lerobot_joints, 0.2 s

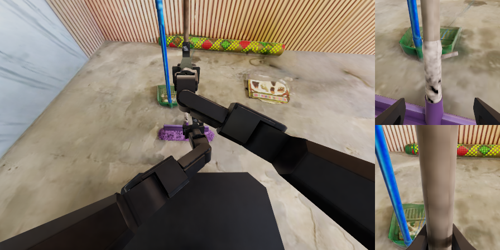R joints -44 0 64 -80 -21 -63 38, 691 30 487, 96 0 -29, 0 -100 -1, 18. L joints 16 8 -53 59 31 62 8, 571 10 235, 91 24 -33, 23 -97 -6, 65. Torso joints 304. Base. Camera 218 27 808, 50 0 -86, -1 -100 0
{"right_j1.pos": -43.6, "right_j2.pos": -0.1, "right_j3.pos": 63.9, "right_j4.pos": -80.1, "right_j5.pos": -20.6, "right_j6.pos": -62.7, "right_j7.pos": 37.8, "right_grip.pos": 18, "left_j1.pos": 15.6, "left_j2.pos": 7.8, "left_j3.pos": -53.4, "left_j4.pos": 58.6, "left_j5.pos": 31.3, "left_j6.pos": 62.3, "left_j7.pos": 8.1, "left_grip.pos": 65, "t1.pos": 303.6, "forward.pos": 0.0, "left.pos": 0.0, "turn_left.pos": 0.0}

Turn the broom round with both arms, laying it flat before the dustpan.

{"right_j1.pos": -43.6, "right_j2.pos": -0.1, "right_j3.pos": 63.9, "right_j4.pos": -80.1, "right_j5.pos": -20.6, "right_j6.pos": -62.7, "right_j7.pos": 37.8, "right_grip.pos": 0, "left_j1.pos": 19.0, "left_j2.pos": 7.9, "left_j3.pos": -50.8, "left_j4.pos": 53.6, "left_j5.pos": 33.5, "left_j6.pos": 58.4, "left_j7.pos": 10.5, "left_grip.pos": 66, "t1.pos": 303.6, "forward.pos": 0.1, "left.pos": 0.1, "turn_left.pos": 0.0}
